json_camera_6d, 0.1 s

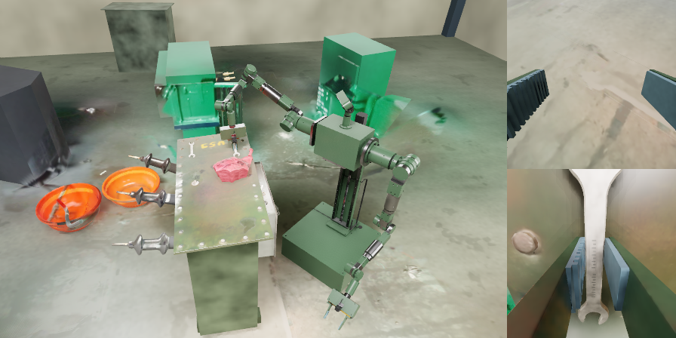R -115 -132 2213, 7 79 61, -98 17 -10, 17. L 418 808 1884, -51 86 -6, -71 -39 58, 86. Base. Head -43 36. Camera 1218, 0 -81 -59
{"right": {"position": [-0.115, -0.132, 2.213], "rotation": [0.180, 0.588, -0.789, -0.981, 0.166, -0.101], "gripper": 0.017}, "left": {"position": [0.418, 0.808, 1.884], "rotation": [-0.478, -0.342, -0.809, -0.713, -0.386, 0.585], "gripper": 0.086}, "base": [0.000, 0.000, 0.000], "head": [-0.751, 0.620]}

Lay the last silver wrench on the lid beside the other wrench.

{"right": {"position": [-0.116, -0.141, 2.206], "rotation": [0.178, 0.588, -0.789, -0.981, 0.164, -0.099], "gripper": 0.000}, "left": {"position": [0.418, 0.808, 1.885], "rotation": [-0.479, -0.342, -0.808, -0.713, -0.386, 0.586], "gripper": 0.086}, "base": [0.000, 0.000, 0.000], "head": [-0.750, 0.619]}
